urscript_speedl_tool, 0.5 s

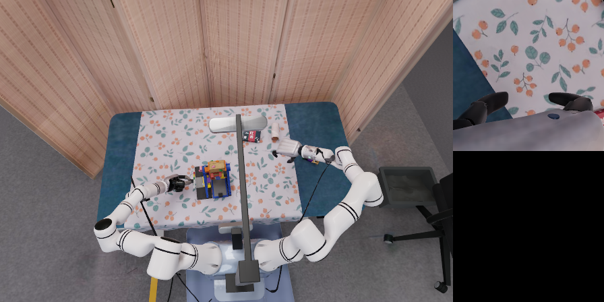R 253 1176 568, -11 98 -16, -88 -2 47, 51, tips -10 91 129, -21 131 150, -26 82 95, -39 82 75, -56 86 66. L -203 1256 482, 97 -9 22, -8 76 65, 13, tips 14 96 110, 38 117 137, 39 81 90, 54 82 79, 65 87 60. Camera 1359, -2 89 46, 100 2 0

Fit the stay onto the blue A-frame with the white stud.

speedl(in_tool([0.000, 0.000, 0.000, 0.00, 0.00, 0.00]), a=5) # right
rq_move(130) # right
set_thumb([0.000, 0.000, 0.000]) # right
set_index([0.000, 0.000, 0.000]) # right
set_middle([0.000, 0.000, 0.000]) # right
set_ring([0.000, 0.000, 0.000]) # right
set_little([0.000, 0.000, 0.000]) # right
speedl(in_tool([0.001, -0.002, 0.029, -0.03, -0.16, -0.12]), a=5) # left
rq_move(255) # left
set_thumb([0.000, 0.000, 0.000]) # left
set_index([0.000, 0.000, 0.000]) # left
set_middle([0.000, 0.000, 0.000]) # left
set_ring([0.000, 0.000, 0.000]) # left
set_little([0.000, 0.000, 0.000]) # left
